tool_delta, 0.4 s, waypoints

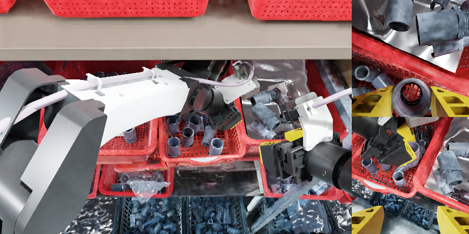R 193 403 232, -34 63 70, 91 2 42, 50. L 131 482 363, 59 75 30, 42 3 -91, 33. Camera 617, 0 81 58, 100 0 0

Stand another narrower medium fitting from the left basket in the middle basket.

R500500500500500500499 L474507524498493497467
